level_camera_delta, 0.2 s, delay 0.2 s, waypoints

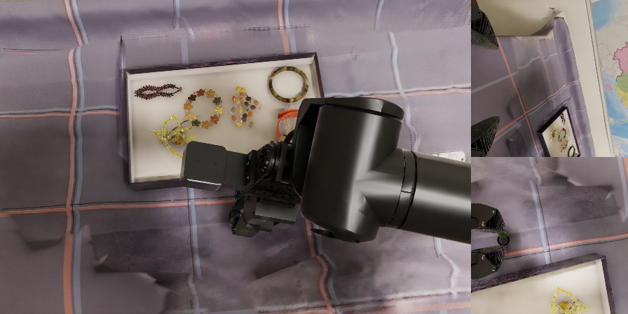R 3 843 205, -30 95 4, 9 -1 100, 17. L -426 652 64, 23 59 77, 96 0 -28, 92. Camera 859, 0 94 33, 100 0 0

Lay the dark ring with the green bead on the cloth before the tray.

R500501498499500500516
